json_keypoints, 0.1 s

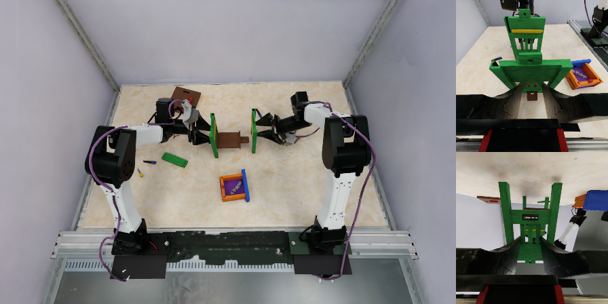R 404 -110 113, 2 85 -53, -100 1 -4, 44. L 389 63 109, -1 -99 -12, -100 1 -1, 44. Camera -108 -19 862, 48 3 -88, 0 -100 -3
{"right": {"points": [401.2, -211.9, 176.0, 435.9, -110.3, 113.7, 372.3, -109.9, 111.5]}, "left": {"points": [390.7, 182.5, 123.5, 357.4, 63.9, 108.7, 421.2, 63.0, 109.1]}}

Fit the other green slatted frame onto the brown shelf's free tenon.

{"right": {"points": [398.8, -209.2, 168.4, 423.4, -104.9, 108.4, 371.5, -105.4, 108.9]}, "left": {"points": [390.6, 182.6, 123.4, 363.4, 63.8, 108.6, 414.9, 63.1, 108.9]}}
